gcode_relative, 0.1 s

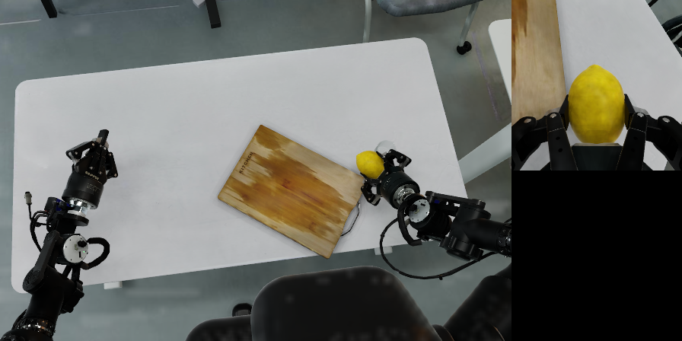R 414 -286 85, 69 15 -71, 62 -63 47, 61. L 507 345 238, 95 -29 -11, 25 48 84, 0. Camera 98 48 1206, 29 -3 -96, -11 -99 0

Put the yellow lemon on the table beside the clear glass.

T1 G91 G1 X-6.4 Y-12.6 Z-0.8 A-0.2 B-0.1 C-0.7 S50.6
T2 G91 G1 X-7.4 Y-11.1 Z-5.0 A2.2 B0.7 C-1.7 S0.0
